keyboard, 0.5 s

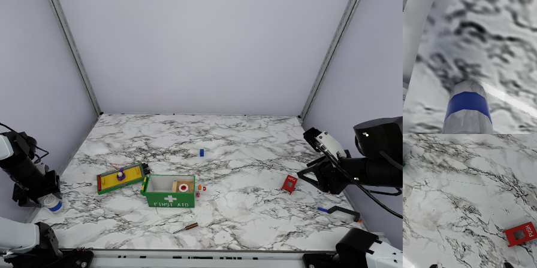R 284 406 334, -44 69 57, 80 1 60, 44. L -482 578 345, 0 100 1, 86 0 51, 56. Camera 643, 1 65 76, 100 -1 0

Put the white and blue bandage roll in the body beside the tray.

L> x1
